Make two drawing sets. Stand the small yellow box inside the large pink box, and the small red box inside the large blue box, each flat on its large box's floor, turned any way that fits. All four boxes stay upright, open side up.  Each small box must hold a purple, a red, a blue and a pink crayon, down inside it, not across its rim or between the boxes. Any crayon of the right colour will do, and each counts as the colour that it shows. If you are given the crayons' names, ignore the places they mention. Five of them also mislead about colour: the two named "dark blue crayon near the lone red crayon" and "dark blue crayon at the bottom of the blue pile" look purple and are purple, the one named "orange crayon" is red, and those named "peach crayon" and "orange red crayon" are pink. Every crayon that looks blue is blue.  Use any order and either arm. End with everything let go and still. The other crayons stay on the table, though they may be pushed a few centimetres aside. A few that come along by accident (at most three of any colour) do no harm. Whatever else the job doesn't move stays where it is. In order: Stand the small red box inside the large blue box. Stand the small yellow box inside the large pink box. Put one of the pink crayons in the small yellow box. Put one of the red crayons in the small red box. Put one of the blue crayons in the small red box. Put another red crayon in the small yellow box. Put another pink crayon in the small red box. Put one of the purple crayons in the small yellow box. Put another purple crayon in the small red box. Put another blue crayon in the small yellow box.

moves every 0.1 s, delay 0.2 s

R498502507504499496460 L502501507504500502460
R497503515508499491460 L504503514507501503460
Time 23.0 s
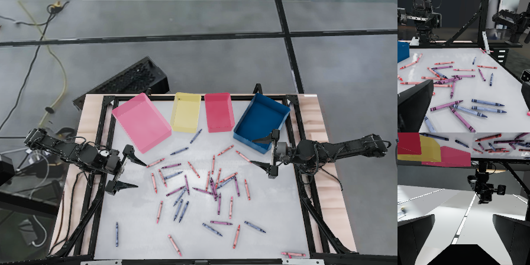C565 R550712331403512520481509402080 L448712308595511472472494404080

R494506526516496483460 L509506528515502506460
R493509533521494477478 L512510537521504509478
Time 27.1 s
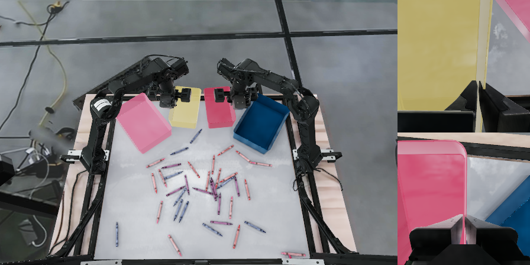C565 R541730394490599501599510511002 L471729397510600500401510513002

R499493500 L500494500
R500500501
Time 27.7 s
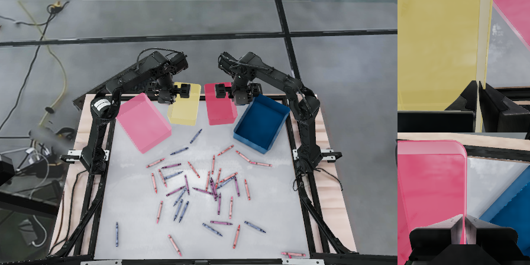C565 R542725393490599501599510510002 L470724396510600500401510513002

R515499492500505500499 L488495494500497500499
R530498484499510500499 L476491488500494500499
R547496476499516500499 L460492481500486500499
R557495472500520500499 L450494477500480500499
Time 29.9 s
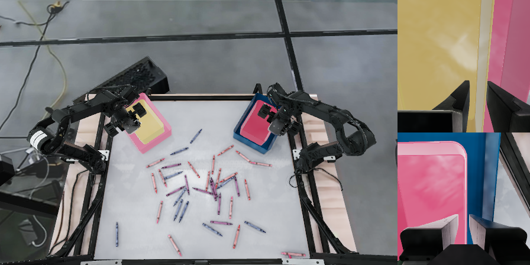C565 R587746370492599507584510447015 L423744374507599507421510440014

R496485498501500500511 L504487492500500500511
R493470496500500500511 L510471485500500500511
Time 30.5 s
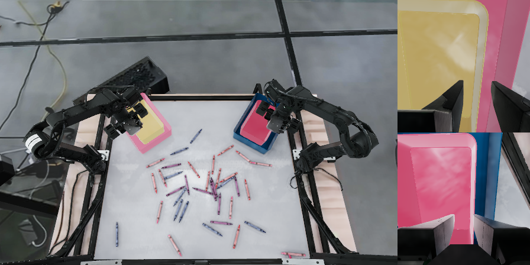C565 R577733366492599507583510445026 L429735365506600506432509427025

R440497480496518498500 L520498472496460500500
R440499480496519498500 L520499473496460500500
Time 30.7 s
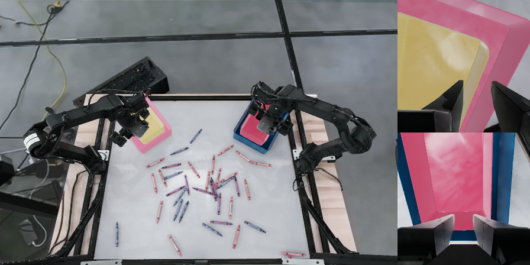C565 R565731362494600505577508437026 L433734359504600506453507412025

R442508481497518498500 L519501473496461500500
R444516482498517498500 L519502472496461500500
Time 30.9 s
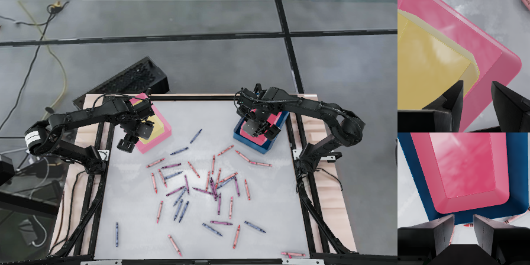C565 R553731358497600503569505427026 L437734354502600504479505402025

R458528487499510499500 L520506470496461501500
R469535491500504500500 L522509470497461501500
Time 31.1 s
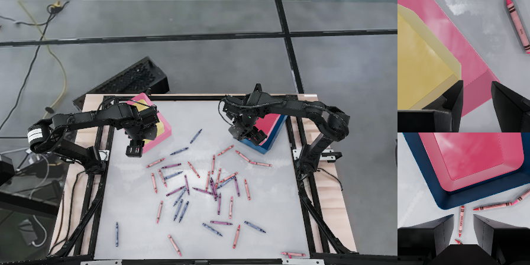C565 R542734355499600502559502419026 L441734349501600503506503400025

R484536496 L522521470498473501500
R492531498 L521532472498486500500
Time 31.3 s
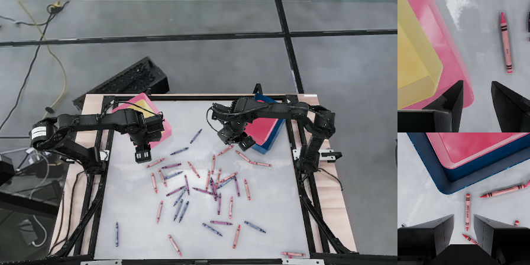C565 R535741353499600502557502418026 L445736343499600502533502406025

R498518500 L513536482499496500500
R500506500 L507534492
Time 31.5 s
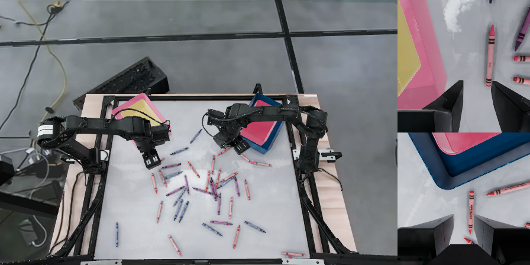C565 R533748352499600502556502417026 L449742337499600501543501410025

L503519498
L501506499
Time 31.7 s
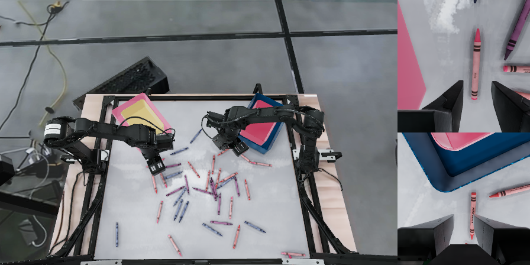C565 R533749352499600502556503417026 L450749335499600500545501411025

hold
hold
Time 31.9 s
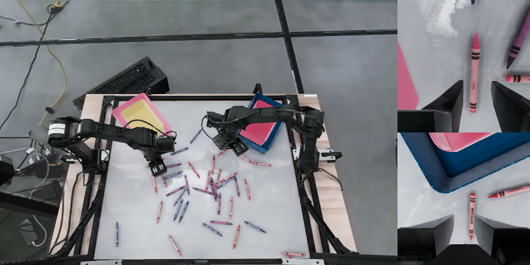C565 R533749352500600502556502417026 L451751335499600500544501410025

hold
hold
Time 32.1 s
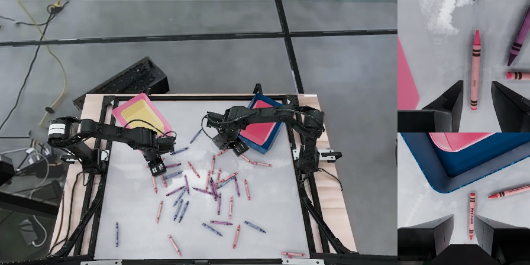C565 R533749352500600502556502417026 L451751335499600500544501410025

R497505492499499500500 L498509500
R493509484499499499500 L497518500500500501500
R494516485 L498519499
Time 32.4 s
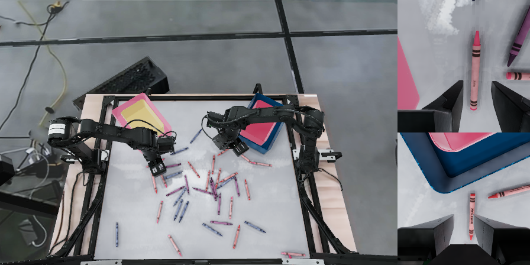C565 R533750352500600502557502418026 L451752335499600500544501410025

R497520491 L499514500
R498518497 L499508500500500500475
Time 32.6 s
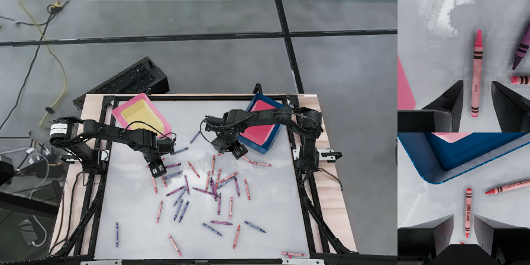C565 R532752347501600502557501418026 L450756335498600500544501410025

R499514498 L500504500500500500475
R499507499500500501475 L500501500500500500487
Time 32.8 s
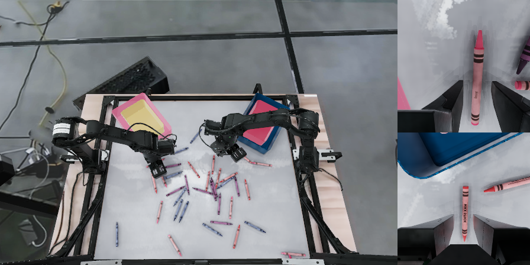C565 R531756347501600502557501418026 L450758335498600500544501410014

R500504500500500500475 L500500500500500500494
R500501500500500500486 L499501500500500501494
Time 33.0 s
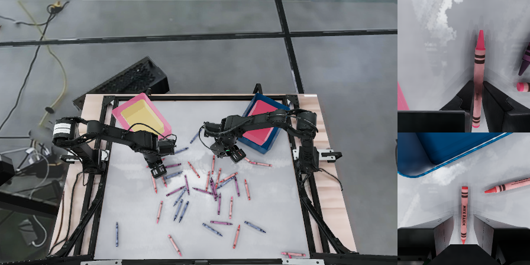C565 R531758347500600502557501418011 L450758335498600500544501410007

R500500500500500500495 L499501500500500500494
R500501499500500500495
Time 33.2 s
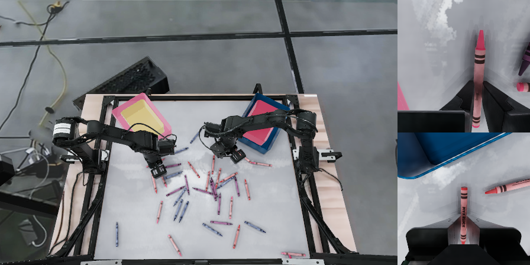C565 R531758347500600502557501418007 L450758335498600500544501410007

R500500500500500500495
hold
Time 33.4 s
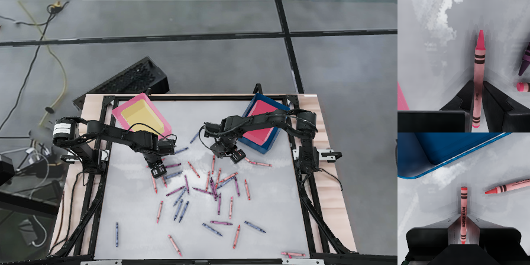C565 R531758347500600502557501418007 L450758335499600500544501410007

hold
R500485500 L499483502
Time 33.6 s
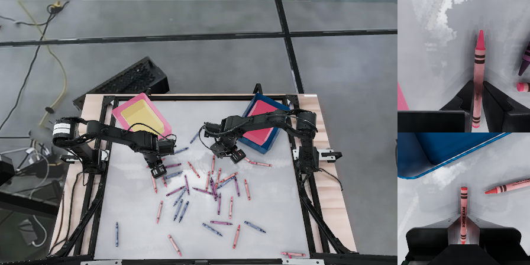C565 R531758347500600502557501418007 L450758335499600500544501410007

R501469500 L498466504
R501451500 L492453518500502500494
R501443500 L485449529500505501494
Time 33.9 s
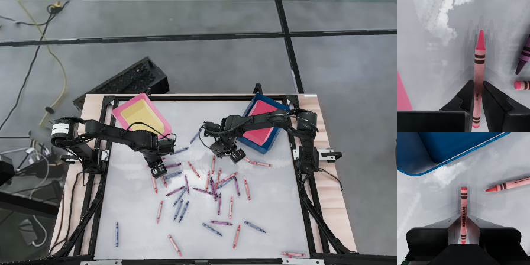C565 R531750347500600502557501418007 L449749336498600500545501410007

R513448507500495500495 L484461535501520500494
R526457514500490500495 L484474535501533500494
